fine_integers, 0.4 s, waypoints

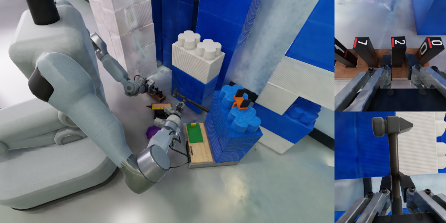R 495 -50 290, 71 70 0, 0 1 100, 14. L 414 287 71, 67 32 -66, 45 -90 1, 18. Camera 160 -642 1022, 21 58 -79, 94 -35 0
49488,-4986,28984,7342,17580,17489,1387,41365,28742,7056,-26420,-6300,-11928,1795

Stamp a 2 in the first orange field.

49467,-4967,28991,7354,17566,17495,0,40487,28367,12646,-26451,-6281,-11901,0
